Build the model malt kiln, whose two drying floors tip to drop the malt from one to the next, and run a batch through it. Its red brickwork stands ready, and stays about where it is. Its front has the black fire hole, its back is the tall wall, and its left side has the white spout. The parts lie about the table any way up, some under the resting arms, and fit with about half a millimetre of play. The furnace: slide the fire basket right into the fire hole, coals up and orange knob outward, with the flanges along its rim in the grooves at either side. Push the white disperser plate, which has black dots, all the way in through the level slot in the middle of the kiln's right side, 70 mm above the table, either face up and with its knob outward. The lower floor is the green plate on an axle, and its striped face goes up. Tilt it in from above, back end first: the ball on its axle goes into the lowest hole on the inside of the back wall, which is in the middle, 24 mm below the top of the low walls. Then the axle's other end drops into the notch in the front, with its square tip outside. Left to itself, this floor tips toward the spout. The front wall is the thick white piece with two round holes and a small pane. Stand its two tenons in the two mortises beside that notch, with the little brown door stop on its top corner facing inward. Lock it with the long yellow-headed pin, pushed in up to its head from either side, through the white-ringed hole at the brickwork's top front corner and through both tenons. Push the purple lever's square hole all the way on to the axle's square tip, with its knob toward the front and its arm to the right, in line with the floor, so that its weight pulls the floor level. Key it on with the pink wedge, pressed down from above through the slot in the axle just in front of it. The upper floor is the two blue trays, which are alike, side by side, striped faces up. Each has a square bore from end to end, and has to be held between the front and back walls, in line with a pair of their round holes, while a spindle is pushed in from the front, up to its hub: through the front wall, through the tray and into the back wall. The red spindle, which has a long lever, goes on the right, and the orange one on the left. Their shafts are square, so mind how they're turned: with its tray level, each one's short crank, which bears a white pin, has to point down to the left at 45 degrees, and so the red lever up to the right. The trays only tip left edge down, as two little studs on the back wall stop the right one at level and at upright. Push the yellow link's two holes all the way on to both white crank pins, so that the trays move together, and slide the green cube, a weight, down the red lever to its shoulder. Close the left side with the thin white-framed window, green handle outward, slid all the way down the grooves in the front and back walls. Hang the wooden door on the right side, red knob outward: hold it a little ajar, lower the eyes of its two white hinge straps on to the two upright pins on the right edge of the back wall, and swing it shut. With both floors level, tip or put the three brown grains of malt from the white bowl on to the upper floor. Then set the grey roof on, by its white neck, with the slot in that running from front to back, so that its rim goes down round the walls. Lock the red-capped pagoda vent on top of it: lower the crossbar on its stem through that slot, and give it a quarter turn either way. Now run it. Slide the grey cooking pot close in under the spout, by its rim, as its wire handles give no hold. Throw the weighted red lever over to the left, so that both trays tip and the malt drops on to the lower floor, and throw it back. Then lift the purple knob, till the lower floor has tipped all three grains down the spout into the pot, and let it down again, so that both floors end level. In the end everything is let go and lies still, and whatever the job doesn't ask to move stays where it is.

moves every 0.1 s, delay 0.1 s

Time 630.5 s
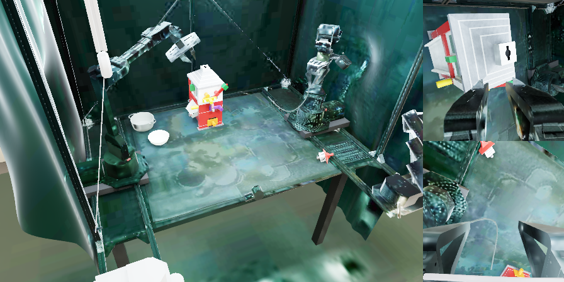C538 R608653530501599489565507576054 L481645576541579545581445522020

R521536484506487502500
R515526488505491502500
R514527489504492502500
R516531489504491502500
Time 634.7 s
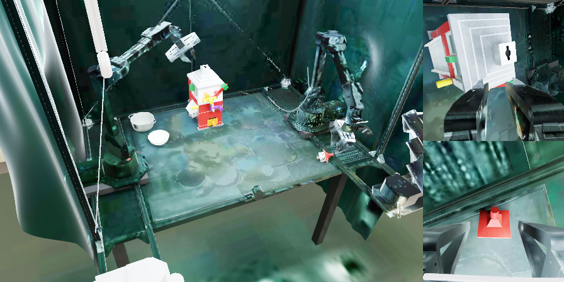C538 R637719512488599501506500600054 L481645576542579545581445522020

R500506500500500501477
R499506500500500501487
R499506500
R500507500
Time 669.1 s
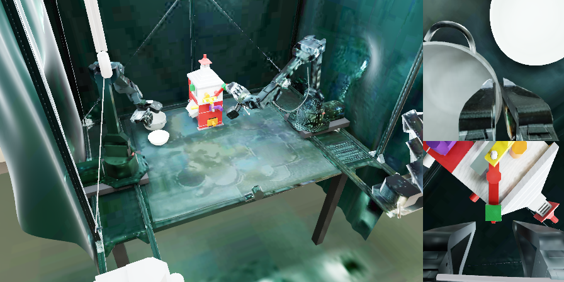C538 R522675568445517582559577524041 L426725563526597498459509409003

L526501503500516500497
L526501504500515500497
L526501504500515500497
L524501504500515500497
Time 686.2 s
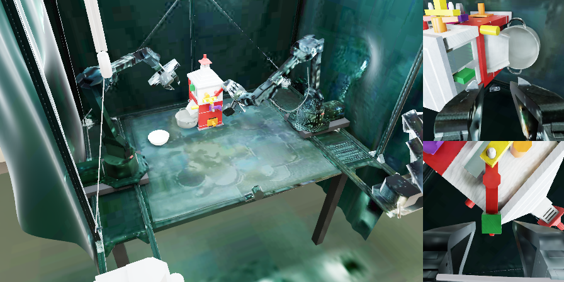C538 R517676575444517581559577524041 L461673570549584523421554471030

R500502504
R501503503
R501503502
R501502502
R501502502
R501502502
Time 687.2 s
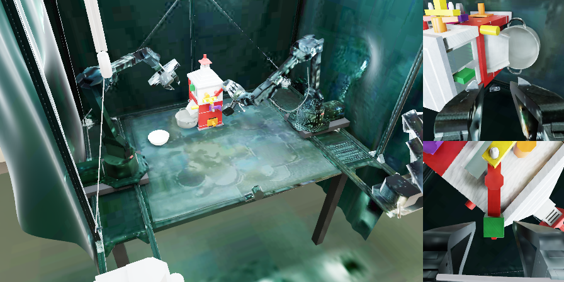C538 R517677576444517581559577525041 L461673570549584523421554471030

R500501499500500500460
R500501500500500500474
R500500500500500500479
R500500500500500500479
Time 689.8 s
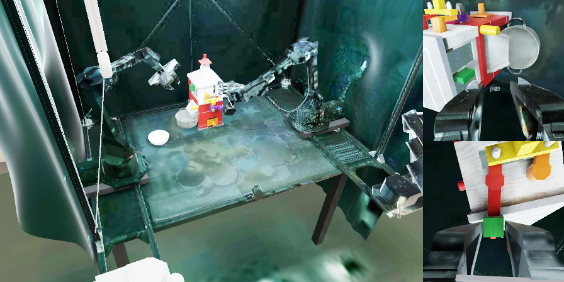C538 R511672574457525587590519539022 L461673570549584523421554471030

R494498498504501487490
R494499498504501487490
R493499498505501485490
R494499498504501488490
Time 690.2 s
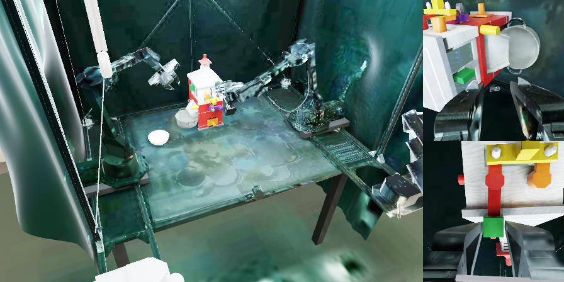C538 R509672573462526589592500540022 L461673570549584523421554471030

R493499498504501487490
R492500498505501485490
R494500498504500488490
R494500498504500487490
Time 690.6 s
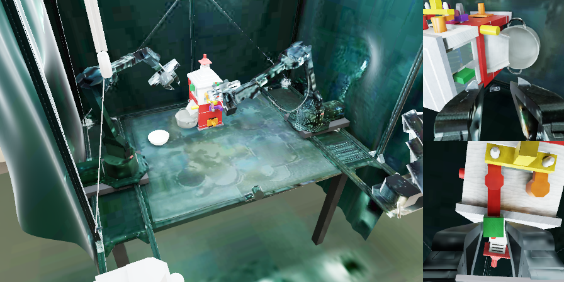C538 R507672572466525591591483539022 L461673570549584523421554471030

R493500498505501485490
R494500498504501488490
R494501498504501487490
R493501498505501485490
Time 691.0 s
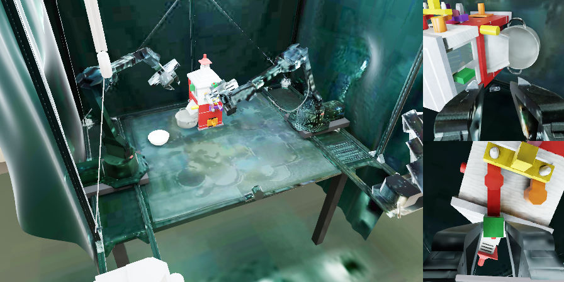C538 R505672571470524592587466537022 L461673570549584523421554471030

R494501498504501487490
R495501498504501487490
R494502498505500485490
R495502498504500488490
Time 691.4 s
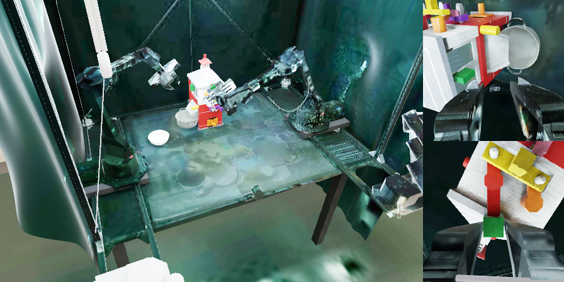C538 R503673570475522594579449533022 L461673570549584523421554471030

R495502499504501487490
R495503499504501485490
R495502499504501487490
R497500499502501493490
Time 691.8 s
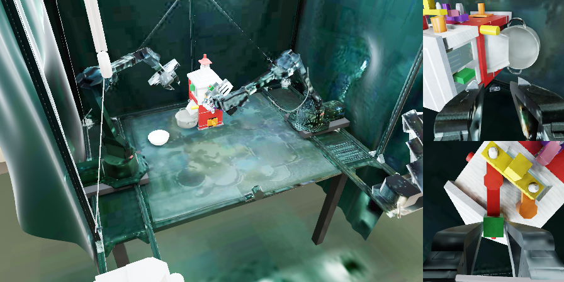C538 R501675570478520596570435530022 L461673570549584523421554471030

hold
hold
hold
R500498501
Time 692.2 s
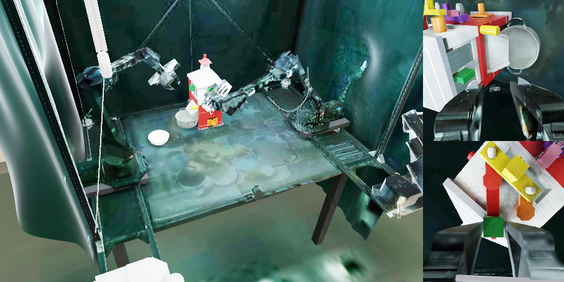C538 R501675569479519596569433528022 L461673570549584523421554471030

hold
hold
hold
hold
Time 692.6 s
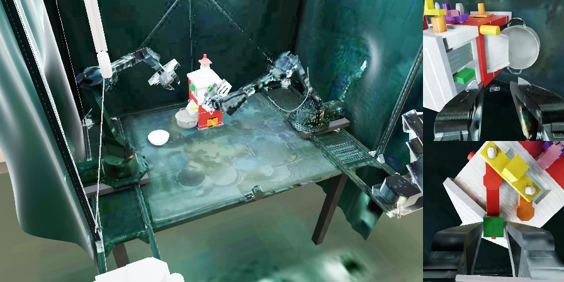C538 R501675569479520596568433529022 L461673570549584523421554471030

R500498501
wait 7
R502497501497500506490
R504495502494499512490
R504496502494499511490
R505496502495499512490
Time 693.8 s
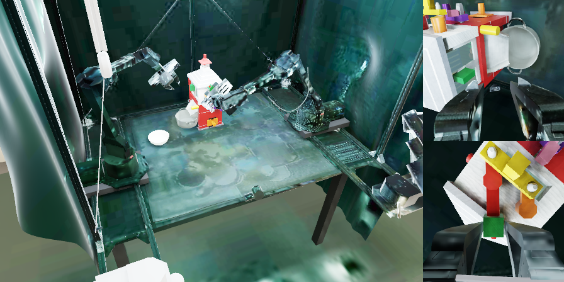C538 R502674570478523595574441532022 L461673570549584523421554471030

R506495502495499515490
R505496501496499512490
R506497501496499512490
R507496502495499515490
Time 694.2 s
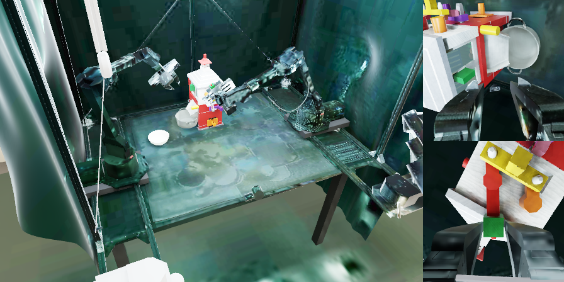C538 R504673571474525593583456535022 L461673570549584523421554471030

R506497501495499512490
R506497501495499512490
R507498502495499514490
R506498502496499512490
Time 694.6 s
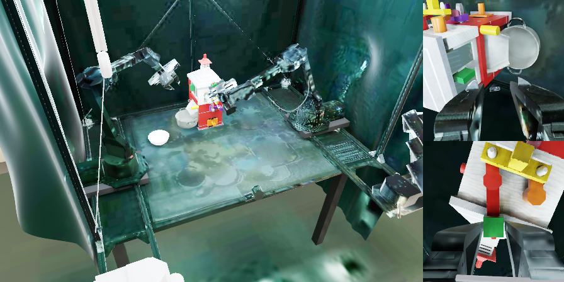C538 R506672572470527591589474537022 L461673570549584523421554471030

R506499501496498512490
R507499501496499515490
R506499501497499512490
R506500501496499512490
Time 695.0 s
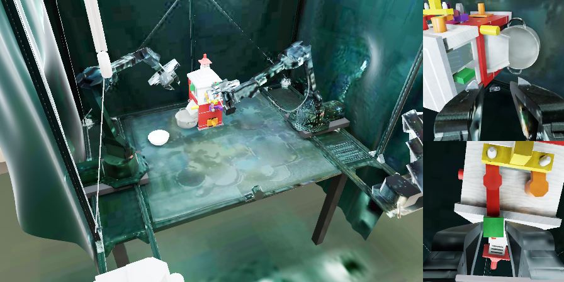C538 R507672572465528590592490539022 L461673570549584523421554471030

R507499502495499515490
R506500501496498512490
R506500501497498512490
R507501501496499514490
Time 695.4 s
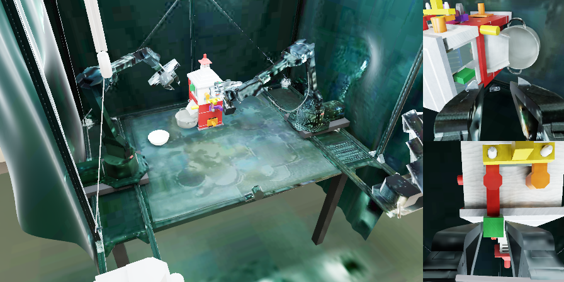C538 R509672573461528588592508539022 L461673570549584523421554471030

R506501501497499512490
R506501501496499512490
R507502501495499515490
R506502501497499512490
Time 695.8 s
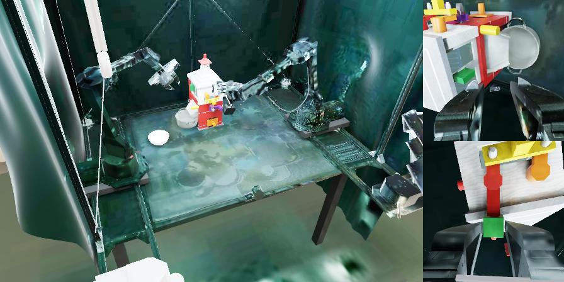C538 R511672574457527586589526537022 L461673570549584523421554471030

R506502501497498512490
R506503501496498514490
R506503501497499512490
R506503501496499513490
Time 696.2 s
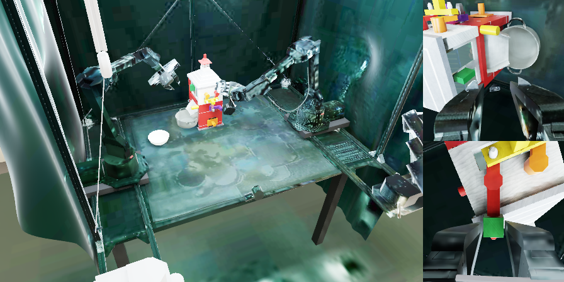C538 R513673575453525584584541535022 L461673570549584523421554471030

R506505501495499515490
R505504500497499512490
R505505500497498512490
R505505501496498514490
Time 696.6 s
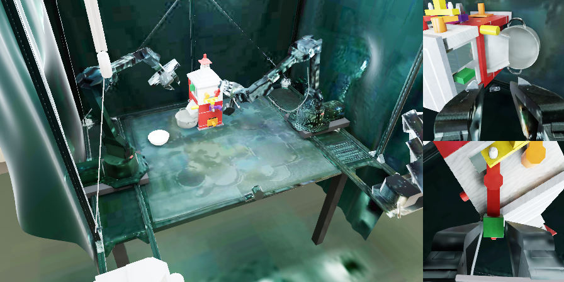C538 R515674576449522583576557531022 L461673570549584523421554471030

R505505501497499511490
R504505501496499512490
R505506501495499515490
R504506500497499512490
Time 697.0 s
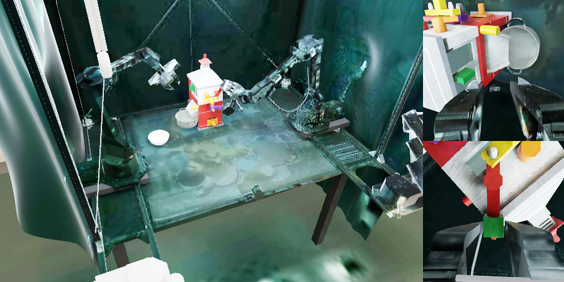C538 R516676576446519582565571527022 L461673570549584523421554471030

R502504500499498506490
R501503499
R501502499
R501502499
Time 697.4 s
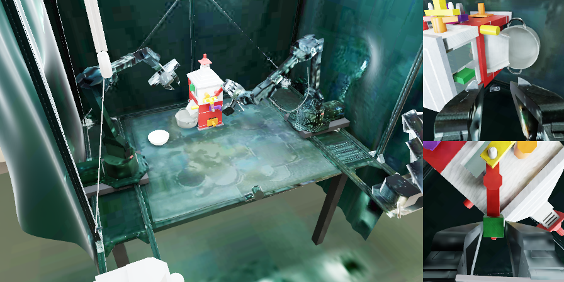C538 R517676576444518581562574526022 L461673570549584523421554471030

R501502499
R501502499
hold
hold
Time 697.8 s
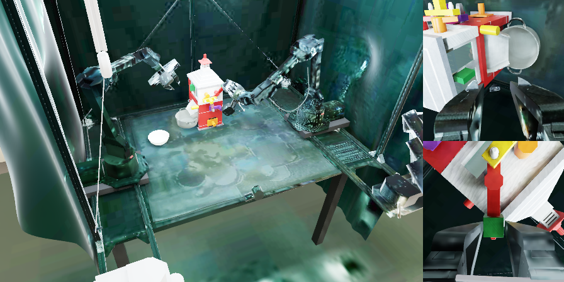C538 R517676576444517581561574527022 L461673570549584523421554471030

hold
hold
R500499500500500500532
R500498500500500500532
R500499500500500500525
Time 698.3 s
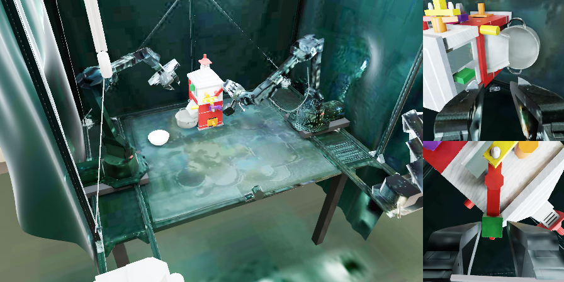C538 R517676576444517581561574527046 L461673570549584523421554471030

R500499500500500500506
R504499495
R507498489
R513498480
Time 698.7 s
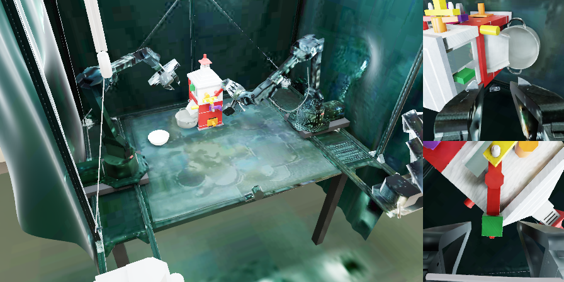C538 R518676576444517581561574526052 L461673570549584523421554471030

R516497471
R510512473502502501500
R503526478504505502500
R497532484505507501500
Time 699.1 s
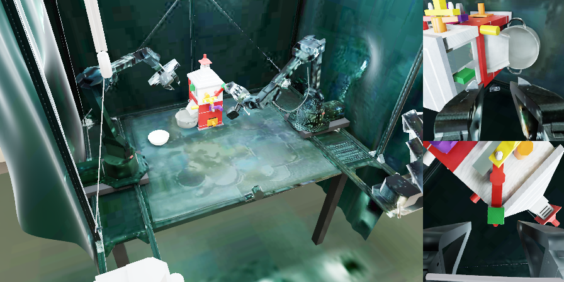C538 R522679569446514583561575527052 L461673570549584523421554471030

R495535485506507501500
R494537483506507502500
R494535483505506502500
R495533485505506502500
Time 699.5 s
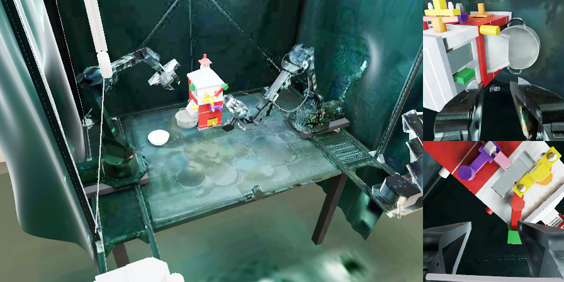C538 R520691565454507588562574526052 L461673570549584523421554471030

R496529487504505502500
R497526489504505501500
R497521490503504501500
R498516491502502501500
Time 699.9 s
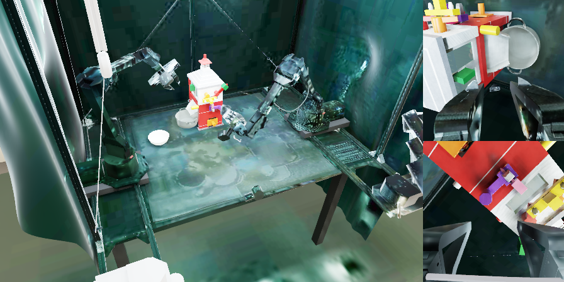C538 R519701563459502591563573526052 L461673570549584523421554471030

R497510496
R497506500501501501500
R496504503
R495503504
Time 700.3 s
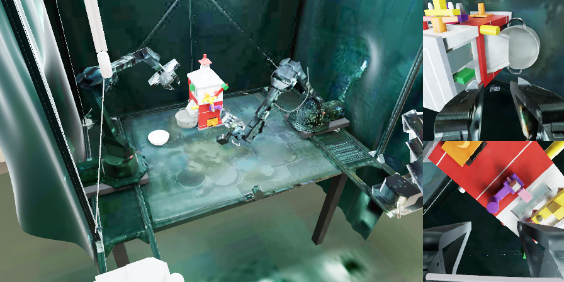C538 R518703562460501592563573527052 L461673570549584523421554471030

R495503507
R495503507
R495503506
R497502503
